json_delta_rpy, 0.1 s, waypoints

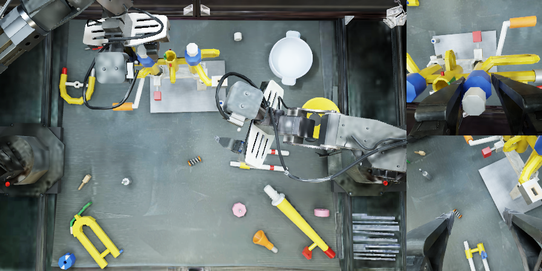R 74 -59 276, 16 66 -74, 93 -34 -10, 62. L 206 102 262, -25 -17 -95, -2 99 -17, 33. Camera 1 -5 857, 8 -2 -100, 0 -100 2

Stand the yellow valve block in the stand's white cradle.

{"right": {"position": {"x": 0.4, "y": 0.3, "z": 0.4}, "rotation": {"roll": -0.3, "pitch": 0.1, "yaw": -0.3}}, "left": {"position": {"x": 0.5, "y": -4.9, "z": -23.2}, "rotation": {"roll": 4.3, "pitch": 1.9, "yaw": 1.0}, "grip": 0.00}}
